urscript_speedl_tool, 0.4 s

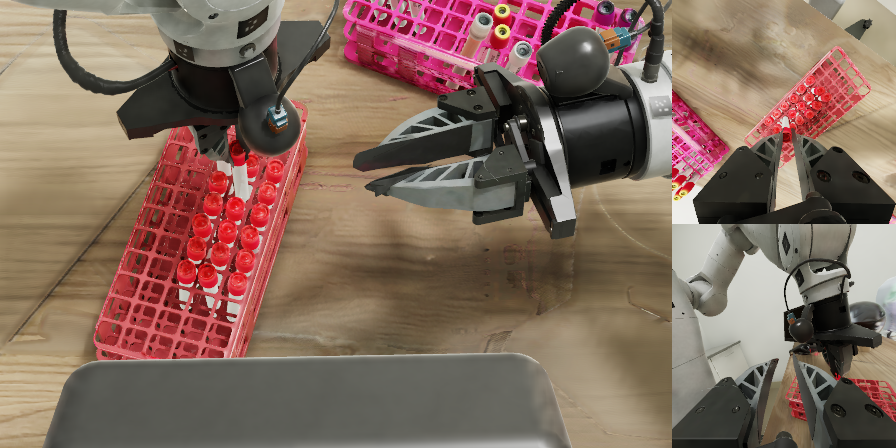R 35 600 331, -97 0 -23, -23 29 93, 26. L -63 703 404, 0 100 0, -87 0 -50, 13. Camera 842, 1 90 44, 100 -1 0

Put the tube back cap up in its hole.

speedl(in_tool([0.000, 0.000, 0.000, 0.00, 0.00, 0.00]), a=5) # right
rq_move(176) # right
speedl(in_tool([-0.001, 0.001, 0.079, 0.00, 0.00, 0.00]), a=5) # left
rq_move(255) # left
